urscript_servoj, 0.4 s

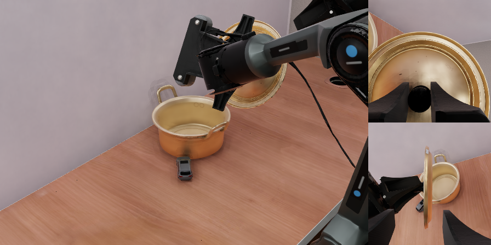R joints -18 49 -54 37 60 -12, 240 -107 297, 72 33 -61, 2 -89 -45, 50. L joints -8 84 -48 -85 49 34, 340 -40 219, 46 -79 -39, -1 -45 89, 23. Camera -174 643 615, 59 -61 -53, -73 -68 -2
servoj([-0.3194, 0.8490, -0.9396, 0.6377, 1.0543, -0.2042]) # right
rq_move(126) # right
servoj([-0.1437, 1.4713, -0.8418, -1.4761, 0.8627, 0.6020]) # left
rq_move(196) # left

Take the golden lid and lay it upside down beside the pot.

servoj([-0.3137, 0.8490, -0.9396, 0.6377, 1.0543, -0.1981]) # right
rq_move(128) # right
servoj([-0.1442, 1.4674, -0.8469, -1.4834, 0.8867, 0.6028]) # left
rq_move(255) # left
